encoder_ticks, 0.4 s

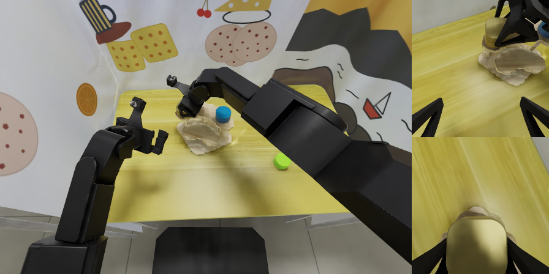R joints -51 -6 51 -33 -26 37 45, 652 99 136, 16 45 -88, 94 -34 0, 58. L joints -2 -12 -2 106 16 -15 -59, 519 193 189, 67 -24 -71, -34 -94 0, 98. Torso joints 0. Base. Camera 219 22 668, 50 0 -86, 1 -100 0
1471,1981,2633,1667,1758,2469,2560,58,2028,1913,2030,3252,2227,1881,1379,98,0,0,0,2048

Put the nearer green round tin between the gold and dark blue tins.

1471,1981,2633,1671,1758,2468,2561,88,2028,1913,2030,3252,2227,1881,1379,100,0,0,0,2048
